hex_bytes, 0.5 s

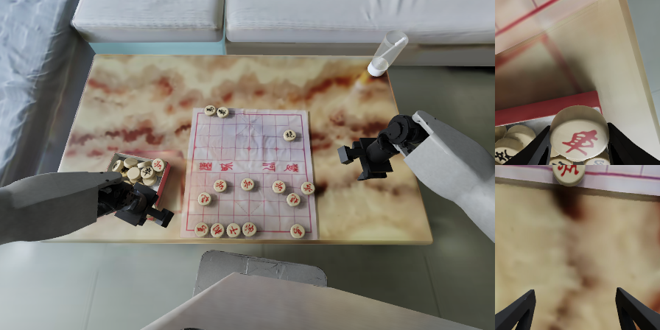R 335 683 268, -14 99 -5, -9 4 100, 67. L -295 731 151, -1 100 2, -42 1 -91, 45. Base. Head 8 68. Camera 822, 0 93 38, 100 0 0

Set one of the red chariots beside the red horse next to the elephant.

8008008008008008003EAB858088518047F67FE8E2800800800800800
